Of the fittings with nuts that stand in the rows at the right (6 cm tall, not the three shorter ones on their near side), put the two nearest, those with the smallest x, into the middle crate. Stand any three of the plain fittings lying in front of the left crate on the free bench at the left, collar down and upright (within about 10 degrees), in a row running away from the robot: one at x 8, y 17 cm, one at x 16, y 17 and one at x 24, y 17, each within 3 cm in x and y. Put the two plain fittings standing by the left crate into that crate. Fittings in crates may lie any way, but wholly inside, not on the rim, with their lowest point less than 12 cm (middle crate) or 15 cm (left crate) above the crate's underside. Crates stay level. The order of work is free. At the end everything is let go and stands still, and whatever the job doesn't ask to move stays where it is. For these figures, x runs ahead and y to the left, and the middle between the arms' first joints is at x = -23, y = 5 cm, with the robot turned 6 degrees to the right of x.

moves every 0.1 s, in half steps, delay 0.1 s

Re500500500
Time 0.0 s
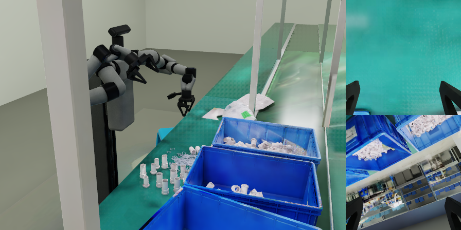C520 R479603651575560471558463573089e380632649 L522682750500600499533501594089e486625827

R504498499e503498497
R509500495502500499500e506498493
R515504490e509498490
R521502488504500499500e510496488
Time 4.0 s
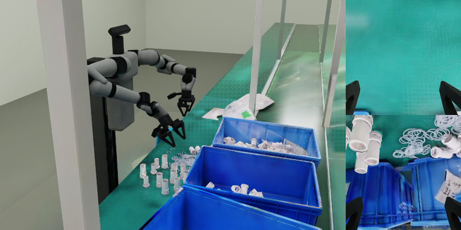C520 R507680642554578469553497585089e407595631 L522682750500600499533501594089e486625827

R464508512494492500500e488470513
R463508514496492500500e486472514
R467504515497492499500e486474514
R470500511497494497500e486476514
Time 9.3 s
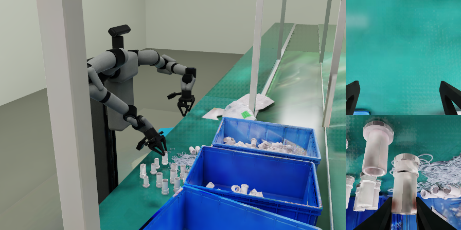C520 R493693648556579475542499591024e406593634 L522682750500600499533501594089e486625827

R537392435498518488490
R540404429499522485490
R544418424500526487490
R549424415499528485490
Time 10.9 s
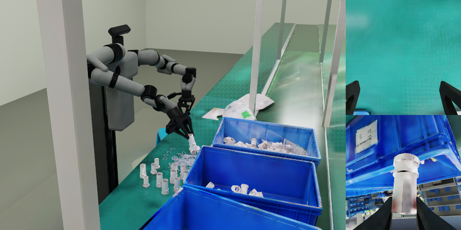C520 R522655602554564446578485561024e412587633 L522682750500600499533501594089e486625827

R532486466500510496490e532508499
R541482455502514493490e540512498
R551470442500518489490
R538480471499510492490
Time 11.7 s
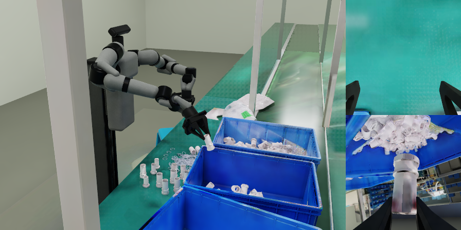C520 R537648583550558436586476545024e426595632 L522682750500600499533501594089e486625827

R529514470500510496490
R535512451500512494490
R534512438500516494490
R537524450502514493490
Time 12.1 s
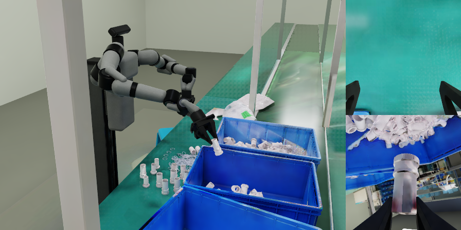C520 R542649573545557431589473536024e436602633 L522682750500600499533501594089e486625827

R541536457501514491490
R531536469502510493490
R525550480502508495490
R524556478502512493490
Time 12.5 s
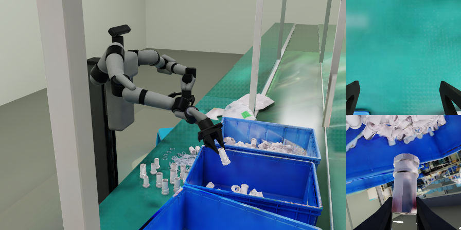C520 R548655565541555427591468527024e447609637 L522682750500600499533501594089e486625827

R519550482502510493490
R515560501502506495490
R512554504500506494490
R507550502499506496490
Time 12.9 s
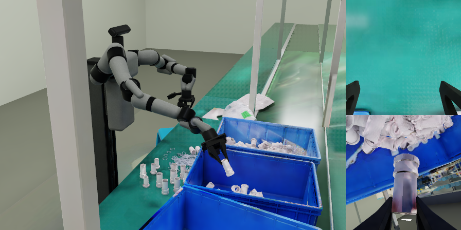C520 R550665562538554424591464520024e457616643 L522682750500600499533501594089e486625827

R506548504499504498490
R506534504
R507524508
R505520507
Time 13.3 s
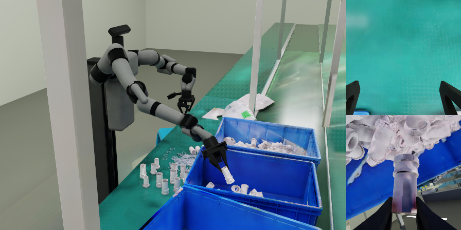C520 R551672562536553423591463518024e462620647 L522682750500600499533501594089e486625827

R500522506500500500490
R500522504
R500518504
R501516504
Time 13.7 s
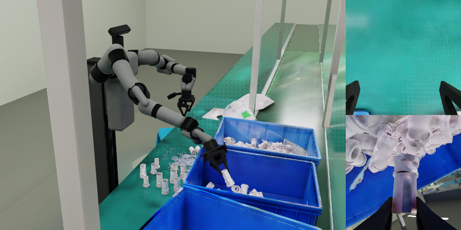C520 R551676562536553423591463517024e463622649 L522682750500600499533501594089e486625827

R499516503
R500516504
R501508502
R503502503
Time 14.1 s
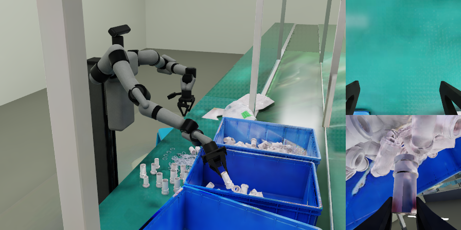C520 R550678562536553423591463517024e464623649 L522682750500600499533501594089e486625827

hold
hold
hold
hold
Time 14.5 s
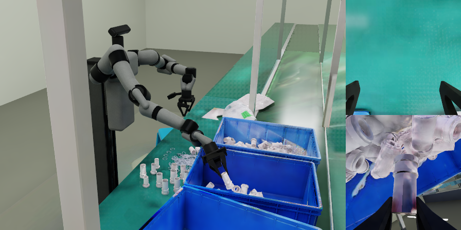C520 R551678563536553423591463518024e464624649 L522682750500600499533501594089e486625827

hold
hold
hold
hold
R499500498499500498516
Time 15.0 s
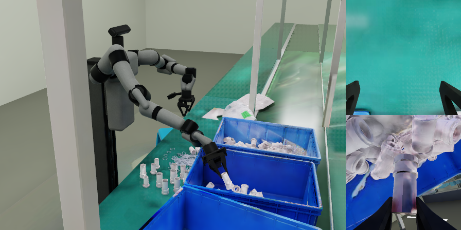C520 R551679563536553424591463518024e464624650 L522682750500600499533501594089e486625827

R500500500499500498516
R500500500500500500512
hold
hold
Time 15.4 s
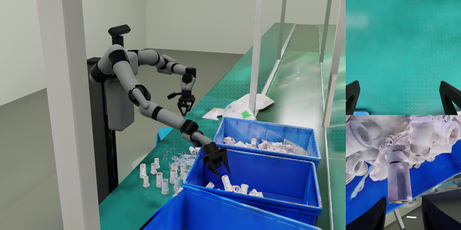C520 R551679563537553424591463518038e464624650 L522682750500600499533501594089e486625827

hold
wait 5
R501482497
R502466495
R496440491
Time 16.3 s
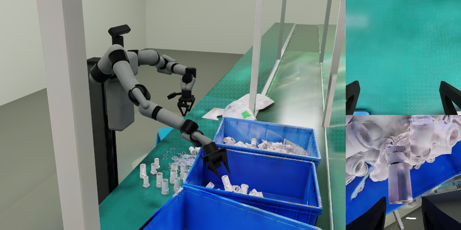C520 R551679565537555425591464519038e462621648 L522682750500600499533501594089e486625827

R490414485
R479406491501504502500
R466406496503506503500
R453422511504506505500
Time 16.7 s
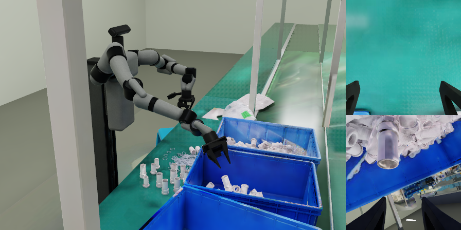C520 R549663566536556426592465518038e454611642 L522682750500600499533501594089e486625827

R442440522505506507500
R436460528505506509500
R432472530505508507500
R445480525504506505500
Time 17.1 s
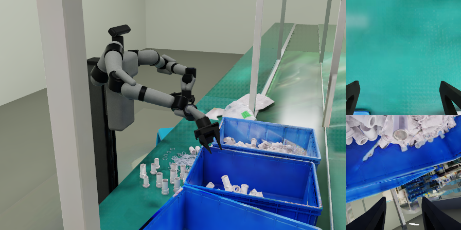C520 R539655573531561427594468514038e441601635 L522682750500600499533501594089e486625827

R447488529505504507500
R441494535505506507500
R437498543507506506500
R436502541507506508500
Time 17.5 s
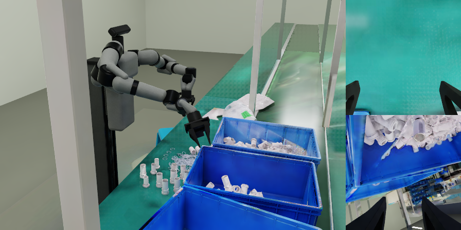C520 R530653581528564429595472511038e431595633 L522682750500600499533501594089e486625827

R434504540505506509500
R435508542505506507500
R457508527504504505500
R456512525506506504506
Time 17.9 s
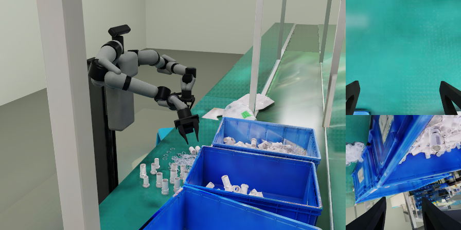C520 R519655590524568430597476509038e423590634 L522682750500600499533501594089e486625827

R446516533507506506506
R437524547507506508500
R457516527505504507500
R459514526504504505500
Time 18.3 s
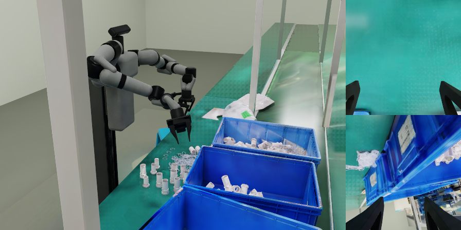C520 R511658597519571432598479506043e418587634 L522682750500600499533501594089e486625827

R449522534507506506500
R439530547507506508500
R458520524505504507500
R457522523505504507500
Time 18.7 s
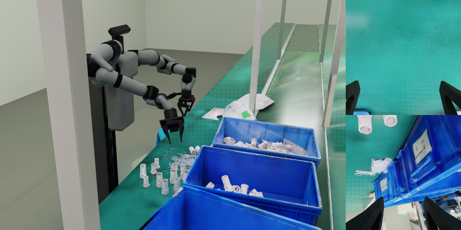C520 R502662604515574435598483504043e414585635 L522682750500600499533501594089e486625827

R450526532507506506500
R438536545507506508500
R459524526504504505500
R459522522504504505500
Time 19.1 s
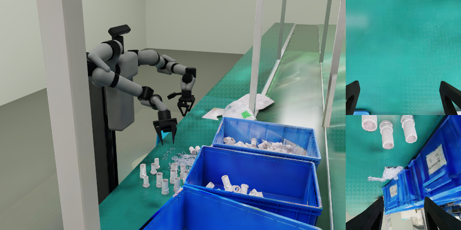C520 R494666610512577437599486501043e411584636 L522682750500600499533501594089e486625827

R452530531505504507500
R439542542508504510500
R457530527505504507500
R459528522504506505500
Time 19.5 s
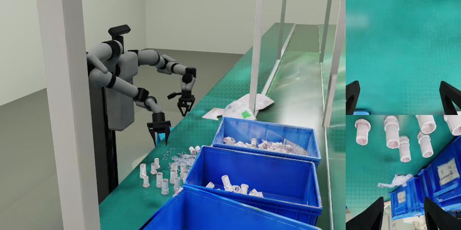C520 R486672616508579439599490500043e408584636 L522682750500600499533501594089e486625827

R451536529505506507500
R438550540508504510500
R457532527507504506500
R465530520504504505500
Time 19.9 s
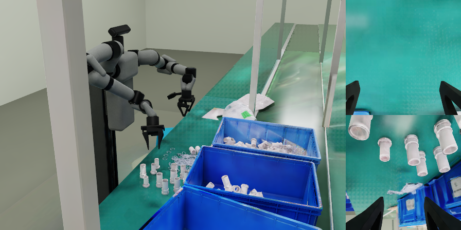C520 R478678622503582442600494497043e407586636 L522682750500600499533501594089e486625827

R461538521504504505500
R457546527507504508500
R465540526507502506500
R480522516
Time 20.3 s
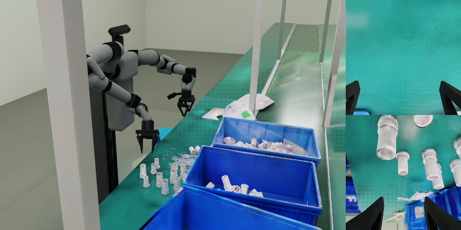C520 R471684624499583444600498494043e407587636 L522682750500600499533501594089e486625827

R485524512
R490524508503502501500
R490524508
R491522504e515502501
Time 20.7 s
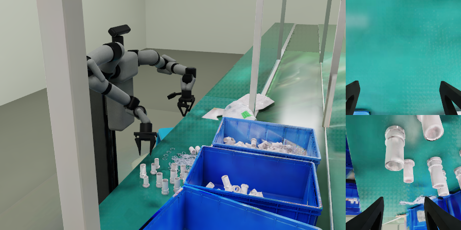C520 R469688626498583445600498494043e408589636 L522682750500600499533501594089e486625827

R491520504503500501500e513500501
R496514501
R506508498502500499500
R496514501
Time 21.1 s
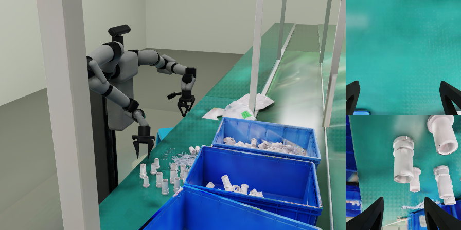C520 R467691626497584446600500494043e409589636 L522682750500600499533501594089e486625827

R499510503
R497506503
R498504501
R498504501
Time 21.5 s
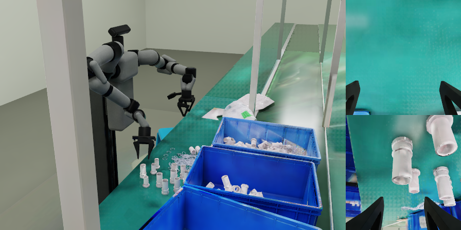C520 R468692626497584446600500494043e410590636 L522682750500600499533501594089e486625827

R496504501
R498504501
R496504501
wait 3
R499516498
R499528496
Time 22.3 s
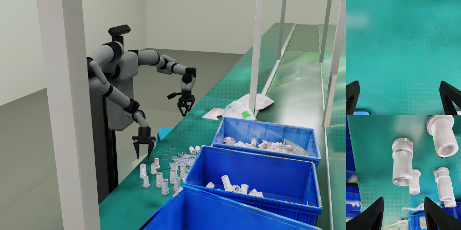C520 R467693626497584446600500494043e410591635 L522682750500600499533501594089e486625827

R497534497498502501500
R502518499
R504512499
R505510496
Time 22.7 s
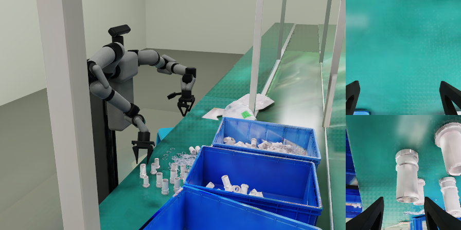C520 R466698626495584446600501493043e413594634 L522682750500600499533501594089e486625827

R503514492
R505514496
R502514495
R500512496
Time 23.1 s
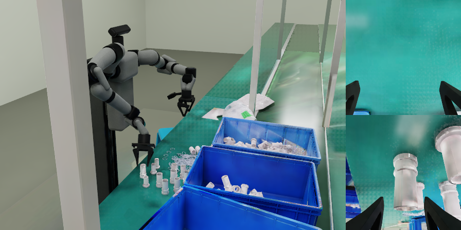C520 R466701625496584446600501493043e414596634 L522682750500600499533501594089e486625827

R501508497
R504504499
R504500499
R504498499499500498470
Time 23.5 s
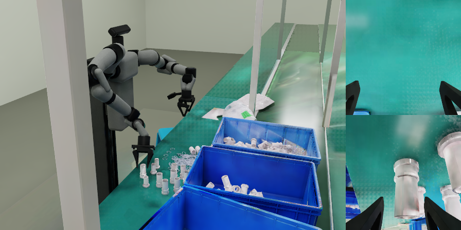C520 R466703625496584446600501493043e414597634 L522682750500600499533501594089e486625827

R504498499499500498470
R502498499500500500482
R502498499500500500490
R502498499500500500490
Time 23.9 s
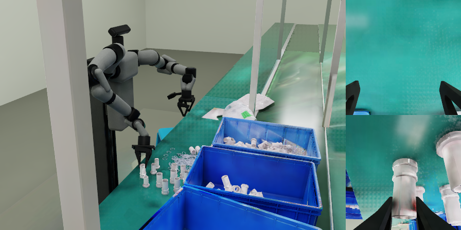C520 R467702625496584446600500493024e414596634 L522682750500600499533501594089e486625827

R501498497500500500490
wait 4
R500472500
R504440499
R518406485
R524394472497504497490
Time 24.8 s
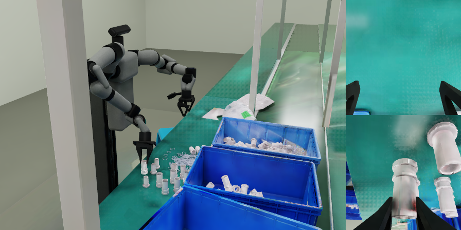C520 R469694625497585447600500494024e411591635 L522682750500600499533501594089e486625827

R538398460497506493490
R559402452496506489490
R556430451496506491490
R550454456498506494490
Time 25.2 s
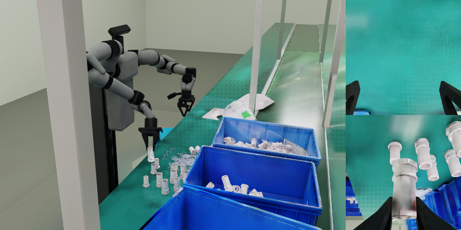C520 R479675617500584445599494491024e407583637 L522682750500600499533501594089e486625827

R546466457498506494490
R531480480
R535484478500500496490
R545482466500502496490
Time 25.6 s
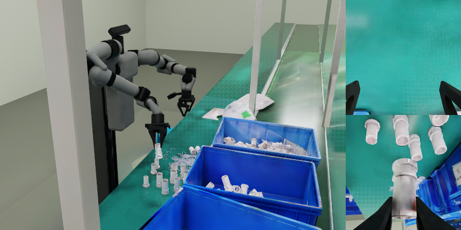C520 R486671611501584445599491488024e410583637 L522682750500600499533501594089e486625827

R560472454497504493490
R536486478
R533490481501502497490
R544484469501504497490
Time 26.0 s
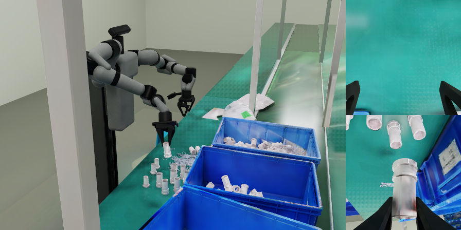C520 R494666603503583444598487486024e414584636 L522682750500600499533501594089e486625827

R558472455498504494490
R536488478
R543478471500502496490
R561458453500504494490
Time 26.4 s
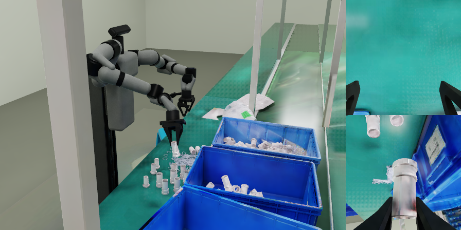C520 R504662596505582443597484485024e419586635 L522682750500600499533501594089e486625827

R568452442498506490490
R560466456499504492490
R554480462500504496490
R532488477
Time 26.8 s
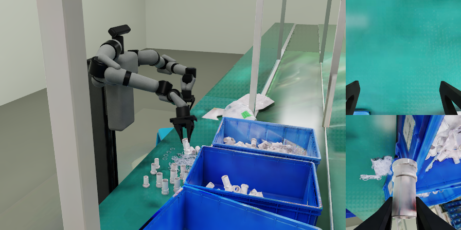C520 R516652585508581442595477480024e426588634 L522682750500600499533501594089e486625827

R534502477499502496490
R546510463499502496490
R554512456499502496490
R558518461498500494490
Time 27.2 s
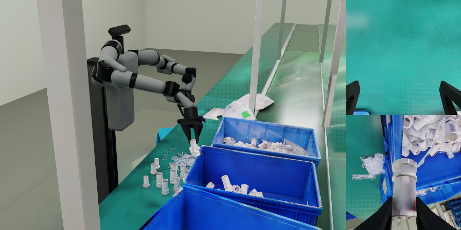C520 R523652577508581441594475478024e435593635 L522682750500600499533501594089e486625827

R559526465499500492490
R544530475
R543538477499502496490
R549542471498502494490
